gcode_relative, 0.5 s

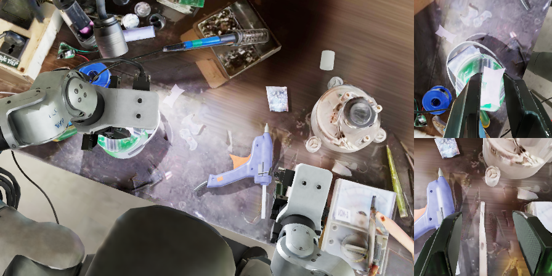R 232 -114 89, 66 8 -75, 12 -99 0, 44. L 205 160 148, 7 -35 -93, -95 -31 5, 19. Camera 111 -7 1017, 14 6 -99, 39 -92 0

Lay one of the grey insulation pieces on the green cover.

T1 G91 G1 X0.0 Y0.0 Z0.0 A0.0 B0.0 C0.0 S44.3
T2 G91 G1 X2.2 Y7.0 Z-5.0 A0.5 B-0.2 C-1.0 S13.4
